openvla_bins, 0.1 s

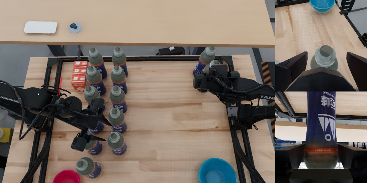R 325 -84 971, -5 -53 85, -100 8 -1, 64. L -114 144 771, 75 48 45, -31 86 -40, 53. Camera 1018, -1 -42 -91

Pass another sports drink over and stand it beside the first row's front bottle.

127 128 128 128 128 127 71 128 128 128 128 128 128 172
